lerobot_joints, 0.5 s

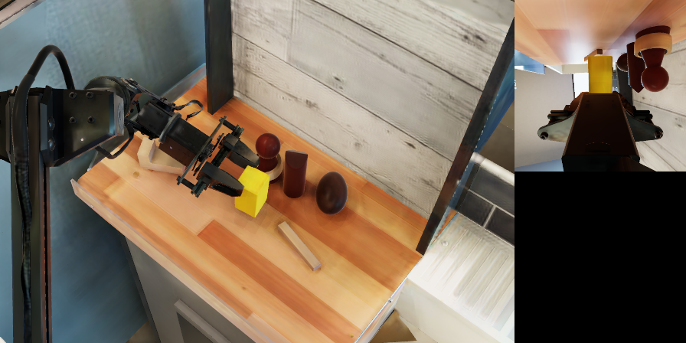R joints 43 55 -11 -55 94 -34, 337 133 79, 24 -91 -34, 97 23 7, 29. Camera 38 -166 672, 43 40 -81, 68 -74 0
{"j1.pos": 43.3, "j2.pos": 54.7, "j3.pos": -11.0, "j4.pos": -55.5, "j5.pos": 93.8, "j6.pos": -34.3, "grip.pos": 52}

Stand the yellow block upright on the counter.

{"j1.pos": 45.0, "j2.pos": 59.7, "j3.pos": -10.6, "j4.pos": -58.4, "j5.pos": 94.2, "j6.pos": -35.1, "grip.pos": 82}
